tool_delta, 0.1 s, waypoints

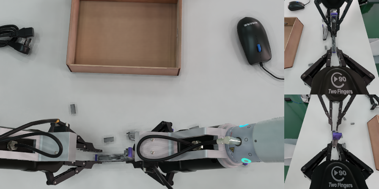R -29 806 76, -67 74 0, 0 0 100, 16. L -101 805 77, 67 74 0, -2 1 -100, 19. Camera 847, -1 97 25, 100 1 0

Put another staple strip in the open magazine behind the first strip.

R499500500500500500484 L484500485501504498511
